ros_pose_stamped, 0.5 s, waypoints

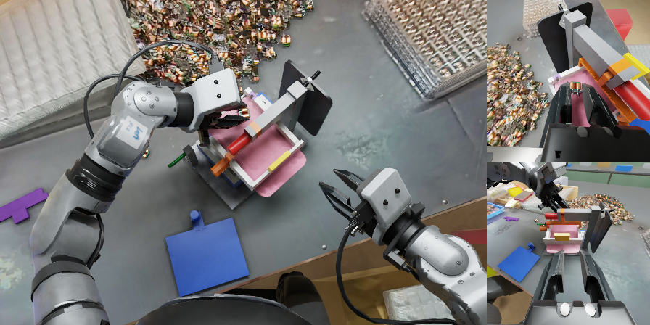R 241 -120 178, 66 63 -40, 69 -72 0, 22. L 361 10 138, 24 -76 -60, -97 -23 -9, 18. Camera 107 3 718, 28 0 -96, 2 -100 0
right_pose: {position: {x: 0.2412, y: -0.1200, z: 0.1784}, orientation: {x: -0.777, y: -0.313, z: -0.507, w: 0.204}}
right_gripper: {position: 0.0221}
left_pose: {position: {x: 0.3611, y: 0.0103, z: 0.1385}, orientation: {x: 0.687, y: -0.572, z: 0.375, w: 0.244}}
left_gripper: {position: 0.0178}

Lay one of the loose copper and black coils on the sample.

right_pose: {position: {x: 0.2410, y: -0.1198, z: 0.1783}, orientation: {x: -0.777, y: -0.314, z: -0.506, w: 0.204}}
right_gripper: {position: 0.0220}
left_pose: {position: {x: 0.3631, y: 0.0020, z: 0.1217}, orientation: {x: 0.689, y: -0.572, z: 0.374, w: 0.243}}
left_gripper: {position: 0.0000}
